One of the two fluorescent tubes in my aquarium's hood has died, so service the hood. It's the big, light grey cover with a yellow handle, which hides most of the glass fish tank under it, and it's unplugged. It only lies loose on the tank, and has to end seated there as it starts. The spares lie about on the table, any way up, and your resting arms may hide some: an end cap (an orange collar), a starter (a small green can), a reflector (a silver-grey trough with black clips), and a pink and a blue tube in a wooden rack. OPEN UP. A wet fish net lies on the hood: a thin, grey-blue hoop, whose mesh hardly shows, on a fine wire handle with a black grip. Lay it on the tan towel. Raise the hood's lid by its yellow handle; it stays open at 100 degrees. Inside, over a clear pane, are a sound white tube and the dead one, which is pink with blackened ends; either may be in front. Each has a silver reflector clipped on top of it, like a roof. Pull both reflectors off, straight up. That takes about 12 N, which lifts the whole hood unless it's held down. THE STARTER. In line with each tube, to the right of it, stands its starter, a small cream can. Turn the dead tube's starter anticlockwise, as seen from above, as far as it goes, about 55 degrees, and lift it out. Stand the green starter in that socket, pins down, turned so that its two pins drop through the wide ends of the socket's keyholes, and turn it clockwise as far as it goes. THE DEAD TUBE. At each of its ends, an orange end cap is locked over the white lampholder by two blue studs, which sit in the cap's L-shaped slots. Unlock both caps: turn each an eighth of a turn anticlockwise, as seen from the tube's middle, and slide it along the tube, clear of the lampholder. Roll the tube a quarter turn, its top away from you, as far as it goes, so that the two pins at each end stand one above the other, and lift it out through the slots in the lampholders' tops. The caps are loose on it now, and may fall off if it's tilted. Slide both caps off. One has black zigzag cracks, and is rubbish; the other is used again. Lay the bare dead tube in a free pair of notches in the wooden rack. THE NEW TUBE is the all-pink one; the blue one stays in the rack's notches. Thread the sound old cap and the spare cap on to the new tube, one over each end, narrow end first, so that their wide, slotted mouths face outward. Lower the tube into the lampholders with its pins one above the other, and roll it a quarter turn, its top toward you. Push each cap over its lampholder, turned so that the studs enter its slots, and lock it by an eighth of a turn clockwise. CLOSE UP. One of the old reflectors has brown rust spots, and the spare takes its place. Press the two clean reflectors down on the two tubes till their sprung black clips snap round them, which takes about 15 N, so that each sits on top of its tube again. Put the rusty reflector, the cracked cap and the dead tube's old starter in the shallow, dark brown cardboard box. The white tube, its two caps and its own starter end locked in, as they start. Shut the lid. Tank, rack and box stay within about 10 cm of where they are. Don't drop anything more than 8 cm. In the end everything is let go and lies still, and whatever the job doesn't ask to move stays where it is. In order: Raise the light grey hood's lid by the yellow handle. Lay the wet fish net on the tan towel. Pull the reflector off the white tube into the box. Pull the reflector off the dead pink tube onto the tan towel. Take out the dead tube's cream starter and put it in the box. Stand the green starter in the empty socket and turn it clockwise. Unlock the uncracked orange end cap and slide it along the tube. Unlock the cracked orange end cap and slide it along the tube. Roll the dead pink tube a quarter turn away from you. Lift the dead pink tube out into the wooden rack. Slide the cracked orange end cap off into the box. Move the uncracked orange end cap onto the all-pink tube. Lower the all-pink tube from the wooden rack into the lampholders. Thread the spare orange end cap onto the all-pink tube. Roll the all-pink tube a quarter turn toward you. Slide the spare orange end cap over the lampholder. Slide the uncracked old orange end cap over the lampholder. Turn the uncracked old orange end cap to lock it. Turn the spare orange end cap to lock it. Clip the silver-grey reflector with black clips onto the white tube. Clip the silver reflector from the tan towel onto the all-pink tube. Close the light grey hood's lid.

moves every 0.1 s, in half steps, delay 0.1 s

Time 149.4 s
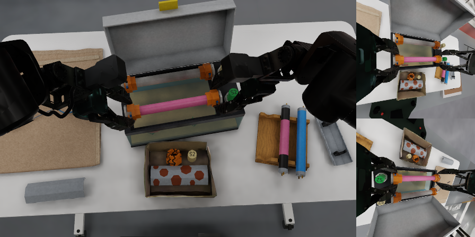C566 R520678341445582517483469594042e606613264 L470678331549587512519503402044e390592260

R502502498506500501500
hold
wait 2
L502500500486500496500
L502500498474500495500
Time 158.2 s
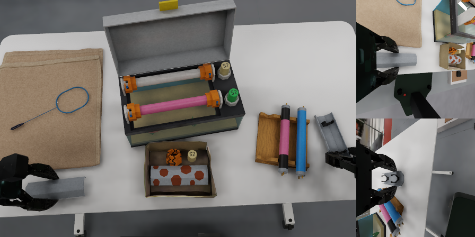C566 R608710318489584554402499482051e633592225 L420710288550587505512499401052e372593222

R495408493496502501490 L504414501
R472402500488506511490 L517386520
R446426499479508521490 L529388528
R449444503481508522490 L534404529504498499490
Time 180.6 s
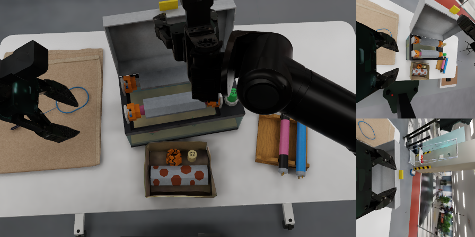C566 R498634373483544588598501518066e584614277 L444659316550586508519498402063e376591237

R488502502 L478496481
R490502501 L482498483
R490500501 L486498486
R492500501 L487498488
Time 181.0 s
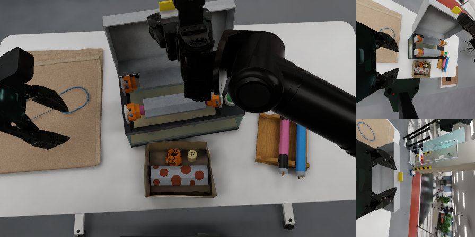C566 R495634374483544588598501518066e581614278 L440658313550586508519498402063e374589232

R492500503 L487498488
R492502503 L487498488
R492502501 L489498488
L495500493
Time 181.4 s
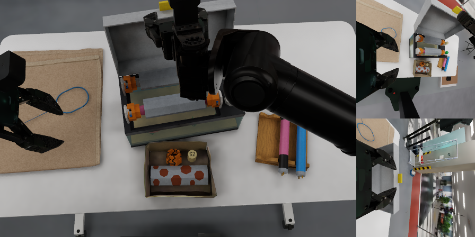C566 R494635374483544588598501518066e580614279 L438658311550587508519498402063e374589230

hold
hold
hold
R497514526500500500496
R491528553
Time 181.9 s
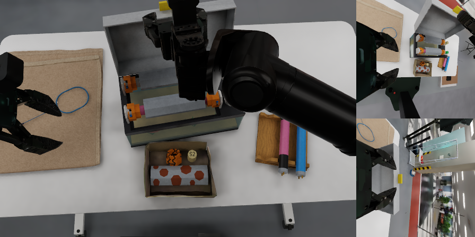C566 R493635376483543589598501518066e579614279 L438658310550587507519498402063e373588229

R495522538
R499516526
R494512527
R497512522
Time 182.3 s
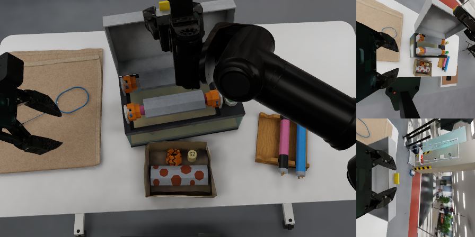C566 R492639383483544588598501518063e575613280 L438658310550587507519498402063e373588229

R499506510
R497502504500500500495
R496500501500500500495
R498500500500500500490
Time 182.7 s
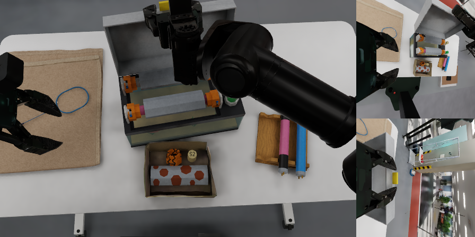C566 R492640385484544589598501518060e574613281 L438658310550587507519497402063e373588229

R500500500500500500490
R500500500500500500490
R500500500500500500490
R500500500500500500490
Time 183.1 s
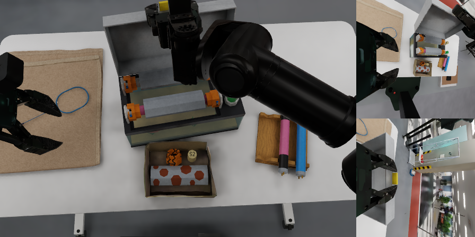C566 R492640385484544589598501518048e573613281 L438658310550587507519497402063e373588229

R500500500500500500490
R500500500500500500490
R500500500500500500490
R500500500500500500495
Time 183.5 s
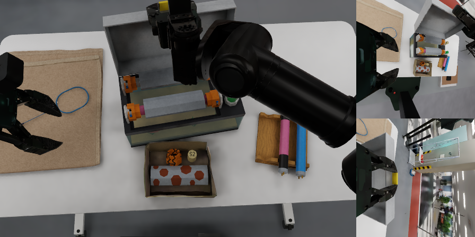C566 R492640385484544589598501518044e574613281 L438658310550587507519497402063e373588229

R500500500500500500495
R503494474504500501495
R509486451508500501505
R511488433510498501500
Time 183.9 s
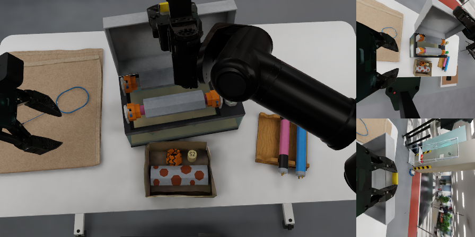C566 R493638380484541590598500517044e577615279 L438658310550587507519497402063e373588229

R512492429510498501500
R508496439508498503500
R508504437506500503500
R512508429508500501500
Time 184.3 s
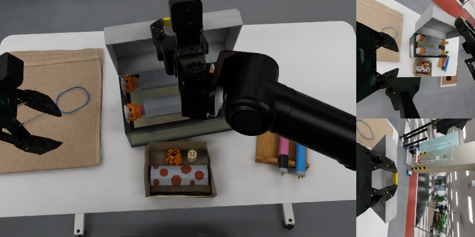C566 R495637368483535592598501517044e584619274 L438658310550587507519497402063e373588229

R509512431508498501500e529536462
R509520431e525536461
R512528429
R511528433
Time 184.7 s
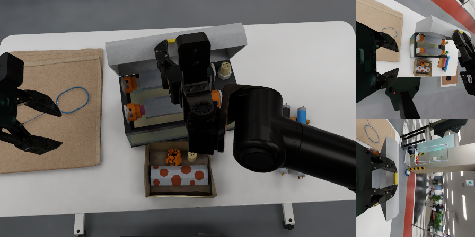C566 R498640354483531593598501518044e590625267 L438658310550587507519497402063e373588229

R510536437
R510542437
R510544439
R510550443494500499500e512534457
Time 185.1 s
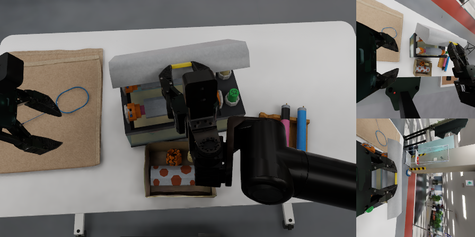C566 R500646342483531593598501518044e594630261 L438658310550587507519497402063e373588229

R509556445492500499500e508536455
R506552454492500499500
R508556459490500499500
R508562459488500496500
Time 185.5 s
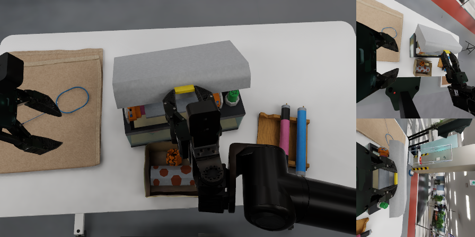C566 R502656334483535592598501518044e596634254 L438658310550587507519497402063e373588229

R505554466490498497500
R504554472490498499500e502520468
R506564473490500499500e499524464
R505564474488500496500
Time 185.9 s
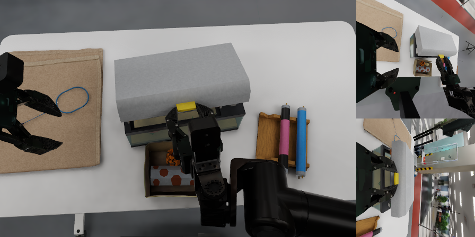C566 R503667328483541589598501518044e597637249 L438658310550587507519497402063e373588229

R504552482490500499500
R501538490494500499500
R501532492
R501518496496500499500
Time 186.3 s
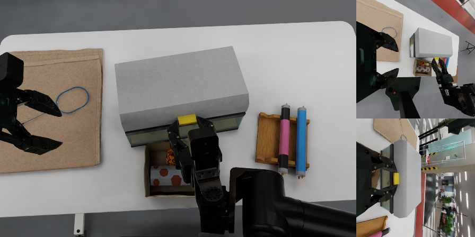C566 R503675325484545588598501518044e597639246 L438658310550587507519497402063e373588229

R500510498
R500504498498500500521e495510489
R500504498500500500521e495510489
R500502498500500500517
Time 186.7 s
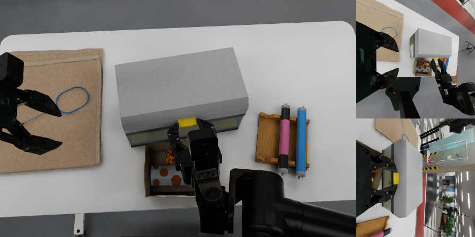C566 R503676325484546587598501518057e596640245 L438658310550587507519497402063e373588229

R498500500500500500507
hold
hold
hold
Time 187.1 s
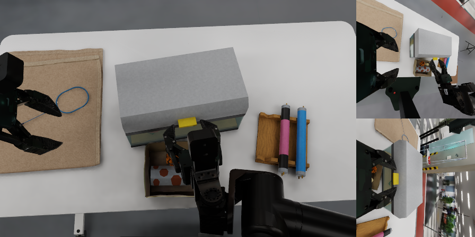C566 R503676325484546587598501518063e596640245 L438658310550587507519497402063e373588229

hold
R508462483
R515426466
R544418476
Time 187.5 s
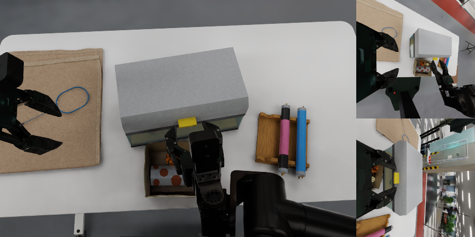C566 R505670321485547587598500517063e600638244 L438658310550587507519497402063e373588229

R572430491
R570452501502500498506e560464472
R540466501502500500506e534482474
R527484498500500502505
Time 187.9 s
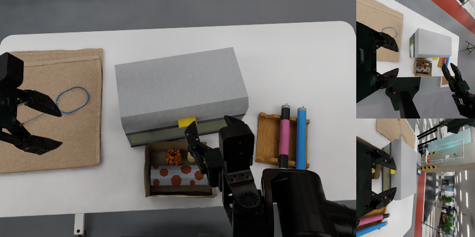C566 R517660320484546587598500518067e609631241 L438658310550587507519497402063e373588229

R522486499
R518488498
R514490500
R512492500
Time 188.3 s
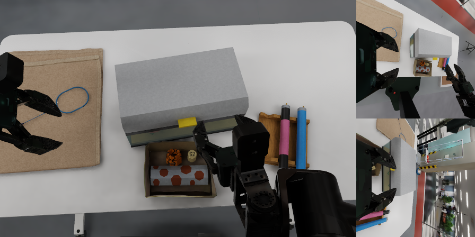C566 R521658320484546587598500518069e613629239 L438658310550587507519497402063e373588229

R512492500
R512490500
R510492499
R504494499
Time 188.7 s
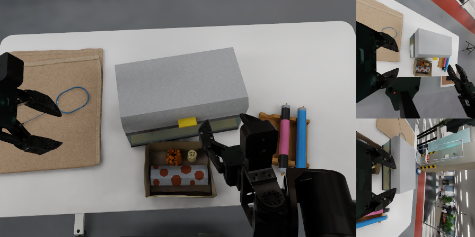C566 R523657320484546587598500518069e615627238 L438658310550587507519497402063e373588229

hold
hold
hold
hold
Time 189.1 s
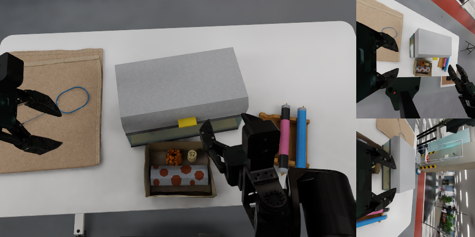C566 R523656320484546587598500518069e615626238 L438658310550587507519497402063e373588229

hold
hold
hold
hold
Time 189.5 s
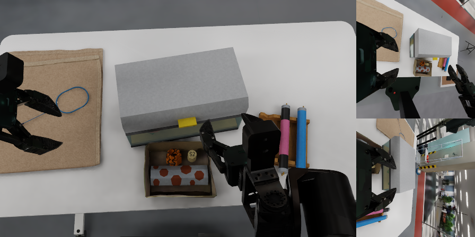C566 R523656320484546587598500518069e615626238 L438658310550587507519497402063e373588229

hold
hold
hold
hold
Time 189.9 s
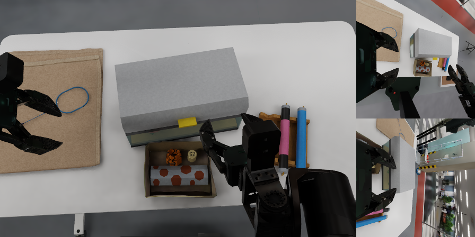C566 R523656320484546587598500518069e615626238 L438658310550587507519497402063e373588229

hold
hold
hold
hold
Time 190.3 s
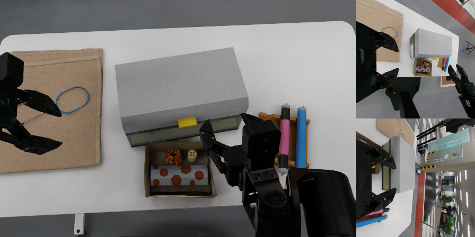C566 R523656320484546587598500518069e615626238 L438658310550587507519497402063e373588229

done
